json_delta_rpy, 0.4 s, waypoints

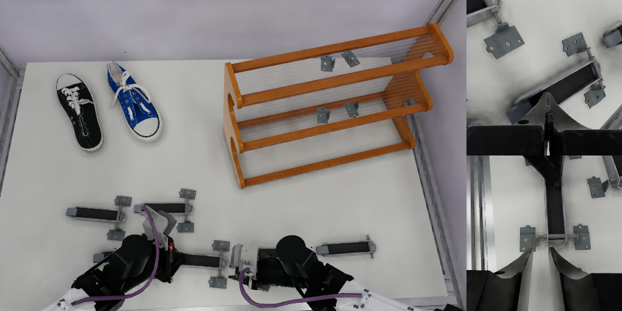R 148 -38 63, 16 89 -43, 99 -16 2, 21. L 192 77 34, 50 -65 -58, -49 -76 42, 0. Camera 7 2 1003, 41 -5 -91, -4 -100 4

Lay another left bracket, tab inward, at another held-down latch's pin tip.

{"right": {"position": {"x": 42.6, "y": -30.2, "z": 35.9}, "rotation": {"roll": -2.8, "pitch": 2.9, "yaw": -7.1}, "grip": 0.23}, "left": {"position": {"x": 12.6, "y": -12.4, "z": 24.0}, "rotation": {"roll": -4.3, "pitch": -4.2, "yaw": 0.2}}}
